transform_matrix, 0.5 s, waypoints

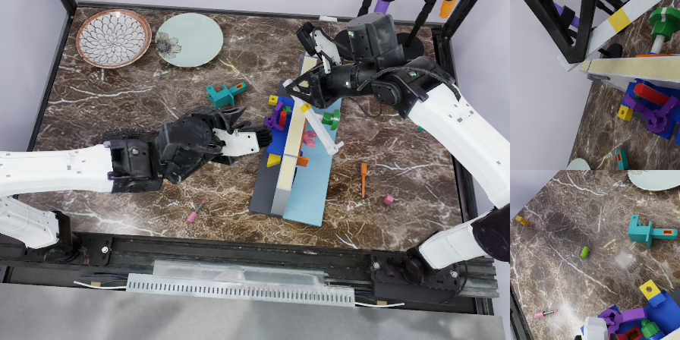R 293 -88 287, 24 76 -60, 73 -55 -40, 14. L 227 10 272, 76 -57 -31, -55 -29 -79, 28. Camera -156 -26 926, 39 1 -92, 6 -100 2
right matrix: 0.637 0.731 0.244 0.293 0.339 -0.551 0.763 -0.088 0.692 -0.403 -0.599 0.287; gripper: 0.014
left matrix: -0.359 -0.545 0.757 0.227 -0.766 -0.292 -0.573 0.010 0.534 -0.786 -0.313 0.272; gripper: 0.028

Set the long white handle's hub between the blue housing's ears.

right matrix: 0.648 0.722 0.244 0.294 0.339 -0.560 0.755 -0.089 0.682 -0.407 -0.608 0.285; gripper: 0.000
left matrix: -0.704 -0.274 0.656 0.205 -0.710 0.301 -0.637 -0.060 -0.023 -0.913 -0.406 0.281; gripper: 0.027
